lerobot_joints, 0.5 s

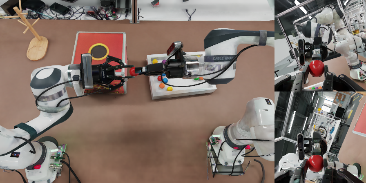R joints 82 -32 -27 -149 124 143 -76, 238 -17 476, -1 100 0, 35 0 -94, 34. L joints -13 -35 -37 -151 -130 119 145, 238 10 474, 1 -100 0, -94 -1 -34, 34. Camera -73 23 1027, 38 -5 -92, -9 -100 2
{"right_j1.pos": 82.4, "right_j2.pos": -31.9, "right_j3.pos": -26.6, "right_j4.pos": -148.9, "right_j5.pos": 124.1, "right_j6.pos": 142.9, "right_j7.pos": -75.6, "right_grip.pos": 40, "left_j1.pos": -13.4, "left_j2.pos": -34.7, "left_j3.pos": -36.7, "left_j4.pos": -151.1, "left_j5.pos": -130.4, "left_j6.pos": 118.7, "left_j7.pos": 145.1, "left_grip.pos": 40}

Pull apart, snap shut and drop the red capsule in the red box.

{"right_j1.pos": 81.5, "right_j2.pos": -35.0, "right_j3.pos": -24.7, "right_j4.pos": -149.9, "right_j5.pos": 126.5, "right_j6.pos": 149.0, "right_j7.pos": -76.5, "right_grip.pos": 0, "left_j1.pos": -14.0, "left_j2.pos": -38.4, "left_j3.pos": -36.4, "left_j4.pos": -152.7, "left_j5.pos": -130.3, "left_j6.pos": 122.8, "left_j7.pos": 142.5, "left_grip.pos": 0}
